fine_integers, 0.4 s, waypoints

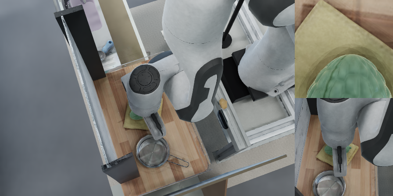R 391 6 15, 1 -1 -100, 14 -99 1, 64. Camera 467 253 980, -10 -28 -95, -94 33 0
39117,636,1508,31273,2147,127,6377

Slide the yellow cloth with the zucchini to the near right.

35149,-4180,1228,30741,6370,38,6430
